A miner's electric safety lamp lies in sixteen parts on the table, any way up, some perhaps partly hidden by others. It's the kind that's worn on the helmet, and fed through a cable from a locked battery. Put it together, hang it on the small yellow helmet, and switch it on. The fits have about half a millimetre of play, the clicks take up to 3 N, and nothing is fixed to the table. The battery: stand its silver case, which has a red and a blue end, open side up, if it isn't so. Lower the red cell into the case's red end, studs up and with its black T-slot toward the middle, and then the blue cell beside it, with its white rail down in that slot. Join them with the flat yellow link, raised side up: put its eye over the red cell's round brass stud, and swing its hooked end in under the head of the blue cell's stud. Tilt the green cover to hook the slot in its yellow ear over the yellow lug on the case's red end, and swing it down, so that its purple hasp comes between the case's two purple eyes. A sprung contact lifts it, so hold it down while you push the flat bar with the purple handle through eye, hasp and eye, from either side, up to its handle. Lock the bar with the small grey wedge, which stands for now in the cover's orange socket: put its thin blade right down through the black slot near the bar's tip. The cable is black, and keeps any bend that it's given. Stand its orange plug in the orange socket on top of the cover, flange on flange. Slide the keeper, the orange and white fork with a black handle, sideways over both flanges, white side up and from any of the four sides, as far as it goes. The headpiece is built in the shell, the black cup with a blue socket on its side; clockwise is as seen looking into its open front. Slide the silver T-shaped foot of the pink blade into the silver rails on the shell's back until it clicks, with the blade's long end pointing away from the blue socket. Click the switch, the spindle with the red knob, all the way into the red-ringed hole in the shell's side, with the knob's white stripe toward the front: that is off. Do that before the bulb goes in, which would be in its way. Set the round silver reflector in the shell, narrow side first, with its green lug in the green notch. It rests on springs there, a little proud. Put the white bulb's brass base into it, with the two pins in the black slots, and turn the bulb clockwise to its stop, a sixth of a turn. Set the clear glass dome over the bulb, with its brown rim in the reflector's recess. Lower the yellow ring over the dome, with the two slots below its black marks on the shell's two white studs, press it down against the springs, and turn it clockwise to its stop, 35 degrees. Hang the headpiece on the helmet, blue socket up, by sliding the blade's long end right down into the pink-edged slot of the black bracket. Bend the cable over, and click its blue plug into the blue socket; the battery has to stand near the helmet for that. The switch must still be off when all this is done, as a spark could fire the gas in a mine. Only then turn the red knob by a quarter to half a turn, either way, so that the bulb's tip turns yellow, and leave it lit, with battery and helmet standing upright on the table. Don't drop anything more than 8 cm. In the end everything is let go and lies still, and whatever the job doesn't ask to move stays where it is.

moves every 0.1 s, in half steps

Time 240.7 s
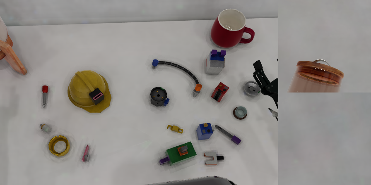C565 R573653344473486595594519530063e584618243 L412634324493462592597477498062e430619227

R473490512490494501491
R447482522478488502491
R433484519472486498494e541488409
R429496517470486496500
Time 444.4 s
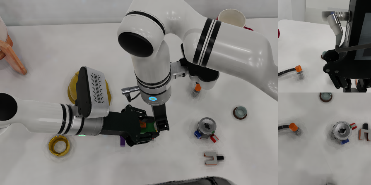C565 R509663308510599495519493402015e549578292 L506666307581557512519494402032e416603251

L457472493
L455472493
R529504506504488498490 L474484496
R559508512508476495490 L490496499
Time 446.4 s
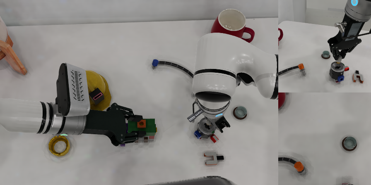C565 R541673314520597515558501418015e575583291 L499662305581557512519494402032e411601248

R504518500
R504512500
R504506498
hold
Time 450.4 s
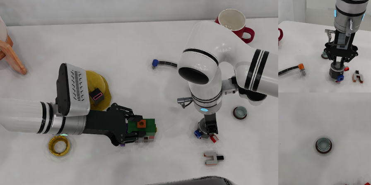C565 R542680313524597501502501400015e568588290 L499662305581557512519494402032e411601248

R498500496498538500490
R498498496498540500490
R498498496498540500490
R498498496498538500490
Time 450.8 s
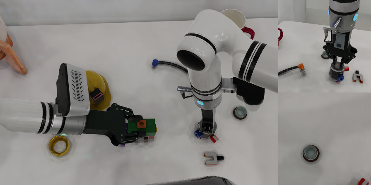C565 R542680313523597494474500404015e565588290 L499662305581557512519494402032e411601248

R498498496498538500490
R498498496498538500490
R498498496500540500490
R498498496500524500490
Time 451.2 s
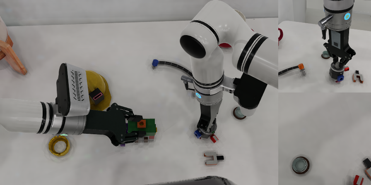C565 R542680313520597488449500414015e563588290 L499662305581557512519494402032e411601248

hold
hold
hold
R498498498498500500514
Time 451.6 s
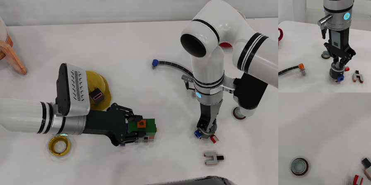C565 R542680312520597488448500414016e563588290 L499662305581557512519494402032e411601248

R498500500500500500507
hold
hold
hold
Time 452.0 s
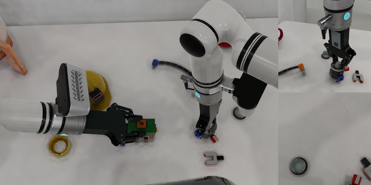C565 R541680312520597488448500414022e563588290 L499662305581557512519494402032e411600248

hold
hold
R496474504 L474510498499500508530
R490448507 L450520496497502516530
R499440518502494504523 L434526497498502522519
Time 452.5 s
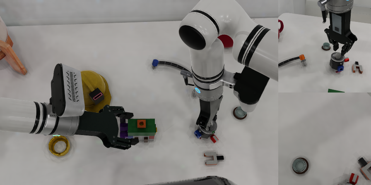C565 R540674313520597488449500414026e564586291 L493665305577563511519493402059e409598249

R514446525505490508523 L430526497498502522500
R522456524505492508515 L438522497499502520500
R532480530505488512500 L438522497499500520500
R543502537507482516500 L434524497500502522500
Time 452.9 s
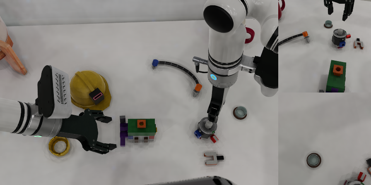C565 R545668319514599493458499409045e573582292 L480670304567574509519495402061e405593249

R547510539507486514500 L436522499499502520500
R541528533507488512500 L438520497497502520500
R534546530507488514500 L436524497498500522500
R538556527505488512500 L434524499498500522500
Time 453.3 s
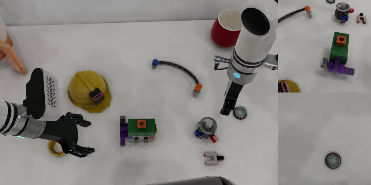C565 R552675325504600498469500405045e582585288 L467675303555583508520496402061e402589250

R534554524505492508500 L434522497497502520500e494492500
R523550518502496506500 L430524497498502522500e496492500
R513544509502496506500 L436524497497500520500
R506524504 L438522497497500520500
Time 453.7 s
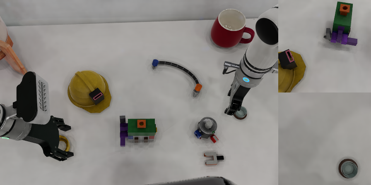C565 R557683329500600501473501404045e585588286 L454680302543590506519497402061e401587250

R502508500 L444520498499500518500
L450516500499502516500
L460512499499502512500
L476506502501500508500
